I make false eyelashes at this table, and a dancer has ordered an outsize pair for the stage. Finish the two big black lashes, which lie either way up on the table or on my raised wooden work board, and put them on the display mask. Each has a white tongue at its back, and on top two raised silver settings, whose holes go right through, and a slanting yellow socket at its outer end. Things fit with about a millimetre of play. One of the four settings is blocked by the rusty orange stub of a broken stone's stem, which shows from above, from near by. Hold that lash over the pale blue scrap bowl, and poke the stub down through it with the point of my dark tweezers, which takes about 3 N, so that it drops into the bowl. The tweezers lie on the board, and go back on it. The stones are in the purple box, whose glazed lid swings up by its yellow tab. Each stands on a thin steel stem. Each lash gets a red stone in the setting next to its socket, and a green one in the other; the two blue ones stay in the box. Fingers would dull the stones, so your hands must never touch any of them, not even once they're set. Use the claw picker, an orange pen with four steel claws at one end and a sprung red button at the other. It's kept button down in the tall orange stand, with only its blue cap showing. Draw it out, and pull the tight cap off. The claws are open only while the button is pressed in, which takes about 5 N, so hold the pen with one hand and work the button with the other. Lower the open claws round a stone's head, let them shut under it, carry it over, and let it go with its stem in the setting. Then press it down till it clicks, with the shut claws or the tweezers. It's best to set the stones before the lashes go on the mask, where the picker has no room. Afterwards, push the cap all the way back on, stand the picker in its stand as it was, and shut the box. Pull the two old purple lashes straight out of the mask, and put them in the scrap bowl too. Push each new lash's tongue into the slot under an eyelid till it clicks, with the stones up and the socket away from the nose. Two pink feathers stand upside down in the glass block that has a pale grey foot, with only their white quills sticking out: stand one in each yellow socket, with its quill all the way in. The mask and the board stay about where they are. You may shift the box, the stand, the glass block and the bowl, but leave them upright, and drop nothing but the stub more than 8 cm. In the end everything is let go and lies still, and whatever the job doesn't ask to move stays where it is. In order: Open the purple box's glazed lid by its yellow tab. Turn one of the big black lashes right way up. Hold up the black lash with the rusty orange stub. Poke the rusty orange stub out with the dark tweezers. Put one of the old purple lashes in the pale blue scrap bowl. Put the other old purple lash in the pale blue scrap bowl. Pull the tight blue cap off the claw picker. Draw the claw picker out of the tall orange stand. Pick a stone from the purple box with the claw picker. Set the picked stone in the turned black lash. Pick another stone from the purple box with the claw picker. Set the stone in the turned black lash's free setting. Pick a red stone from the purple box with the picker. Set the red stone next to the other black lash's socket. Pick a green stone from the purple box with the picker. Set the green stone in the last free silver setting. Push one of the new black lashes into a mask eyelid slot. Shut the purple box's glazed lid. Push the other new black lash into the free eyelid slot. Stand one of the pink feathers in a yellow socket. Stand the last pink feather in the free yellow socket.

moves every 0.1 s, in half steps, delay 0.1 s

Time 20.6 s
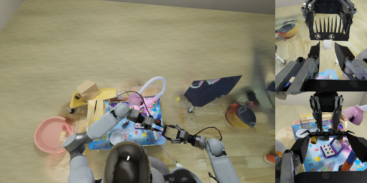C562 R535755318409519536534485593068e612722201 L533758318588537470464510407027e398752291

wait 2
L485494507
L474490511
L477490512
L482490508
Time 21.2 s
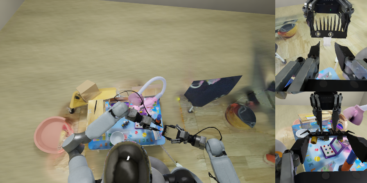C562 R535755318409519536534485593068e612722201 L530757319588537470464509407027e397751291

L483490506
L483490506
L487492504
L489492504
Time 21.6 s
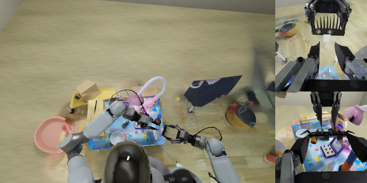C562 R535755318409519536534485593068e612722201 L527755321588537470464509407027e395750291

L489492504e485484505
L490494503e485482505
L490496503
L492496501
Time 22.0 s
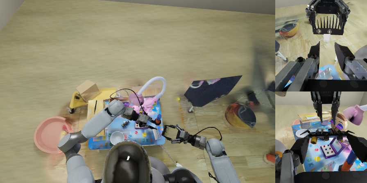C562 R535755318409519536534485593068e612722201 L525754321588537470464510407027e392747291

L494498502
hold
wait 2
R489514499508494493490
R479528499517490486490
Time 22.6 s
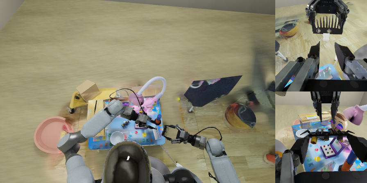C562 R535756318409520536533483593068e612722201 L524754321588537470464510407027e392747291

R468538498522488482490
R463542495525484481490
R460540492525482481490
R463540495525482481490
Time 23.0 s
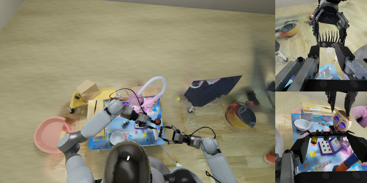C562 R530764318409527531520464591068e613724205 L524754322588537470464510407027e392747291

R465536495525482481490
R465536495527484481490
R465532495528484482490
R465530495526482483490
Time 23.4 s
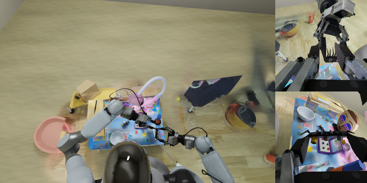C562 R523773317410536526502444583068e614727209 L524754322588537470464510407027e392747291

R467530496526482483490
R469528495526482483490
R469526495528484482490
R470524497528484482490
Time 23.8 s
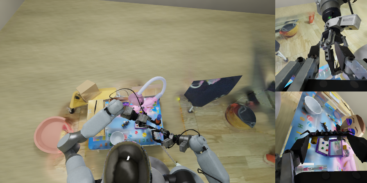C562 R518781316413544523483430569068e613732212 L524754322588537470464510407027e392747291

R470520497526482483490
R470520499528482482490
R470518499529482484490
R472516497527482485490e508500516
